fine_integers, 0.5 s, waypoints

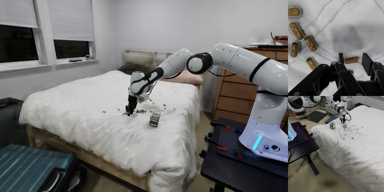R 798 -18 30, 15 5 -99, -6 100 4, 37. Camera 172 800 564, 49 -80 -35, -84 -53 4
79784,-1788,3030,-897,29825,728,3700

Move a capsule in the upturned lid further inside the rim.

79744,-1918,2329,-901,29878,624,2884
